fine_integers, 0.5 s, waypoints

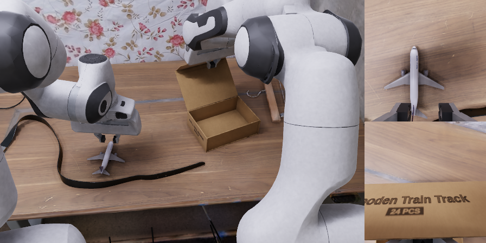R 722 -206 191, 14 4 -99, 30 -96 0, 0. L 485 141 107, -3 0 -100, -18 -98 0, 28. Camera -263 -1 875, 72 -8 -69, -10 -99 0
72243,-20588,19053,-30750,-4644,-2233,0,48500,14131,10735,31261,-2855,-402,2771

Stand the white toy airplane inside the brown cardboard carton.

72168,-20349,19263,-30777,-4550,-2167,0,44126,16818,10837,31275,-2842,-129,3253
